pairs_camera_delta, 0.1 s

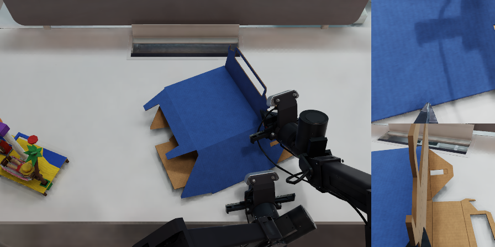R 204 -26 903, -39 -49 78, 91 -30 27, 2. L 172 153 908, -15 -57 81, 99 -15 8, 0. Camera 867, -1 -53 -85

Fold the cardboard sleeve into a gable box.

R: position x=+3 y=+3 z=-2 rotation rx=-0.1 ry=-0.1 rz=+0.0 grip=-2 | L: position x=+0 y=+0 z=+0 rotation rx=+0.3 ry=-0.4 rz=+0.2
